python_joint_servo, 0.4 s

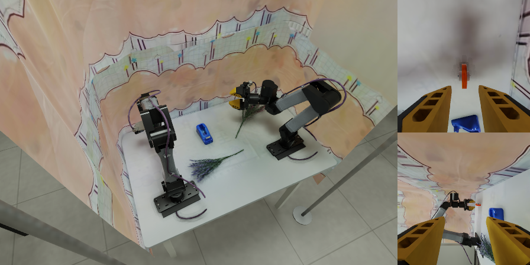R joints 12 72 14 54 -44 82, 281 -133 180, 56 83 -5, 4 -9 -100, 65. L joints -6 101 71 -57 0 -77, 323 277 64, 4 0 -100, 95 -32 4, 41. Camera -385 393 983, 54 -27 -80, -45 -89 0
right.servo_j([0.217, 1.254, 0.248, 0.936, -0.764, 1.439])
right.gripper.move(0.065)
left.servo_j([-0.105, 1.771, 1.240, -0.993, -0.004, -1.352])
left.gripper.move(0.041)

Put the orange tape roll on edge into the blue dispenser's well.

right.gripper.move(0.066)
left.servo_j([-0.105, 1.815, 1.241, -0.985, -0.007, -1.334])
left.gripper.move(0.040)
